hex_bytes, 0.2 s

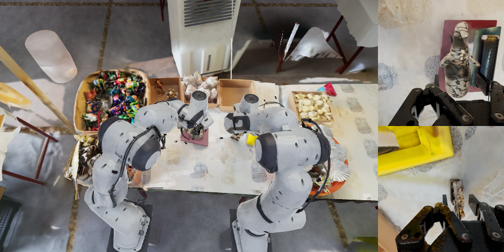R 289 1179 634, -1 100 0, -53 -1 -85, 44. L 48 1153 628, 0 100 0, 8 0 100, 67. Camera 1250, 0 87 50, 100 0 0

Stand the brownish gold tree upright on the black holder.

7FA7FC801806805804F617FE7FA8028008008002B8
